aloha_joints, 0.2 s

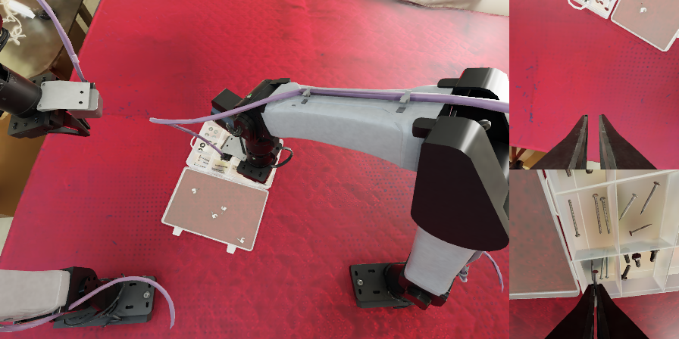R joints 48 121 89 -60 0 -13, 258 -23 57, -2 -3 -100, 88 -48 0, 2. L joints 10 95 86 -78 13 92, 306 327 199, 9 -20 -97, -99 -13 -6, 10. Camera 50 12 562, 40 -4 -92, -5 -100 2
[0.172, 1.650, 1.499, -1.369, 0.219, 1.614, 0.11, 0.841, 2.109, 1.554, -1.053, 0.004, -0.229, 0.02]

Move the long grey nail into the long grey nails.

[0.172, 1.650, 1.499, -1.369, 0.219, 1.614, 0.10, 0.833, 2.074, 1.507, -1.017, 0.003, -0.215, 0.00]
